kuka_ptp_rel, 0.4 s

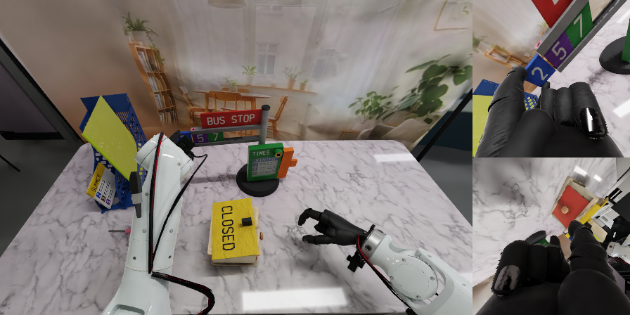R joints -118 -37 85 -103 -12 -25 5, 339 -207 125, -3 97 -24, -98 2 17, 38, tips 12 -113 201, 16 -163 199, -3 -121 122, 12 -123 89, 27 -118 103. L joints 73 -100 -82 -103 -58 34 78, 581 160 258, 100 4 4, 4 1 -100, 46, tips -23 105 221, -25 162 203, -22 118 121, -8 119 114, 8 117 107. Camera 90 -12 704, 68 0 -73, 0 -100 0

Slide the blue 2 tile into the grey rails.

R: GRIP(40.3)
L: PTP_REL {A1 -0.20, A2 -2.68, A3 0.27, A4 1.21, A5 3.05, A6 -0.17, A7 -0.74}
L: GRIP(0.0)
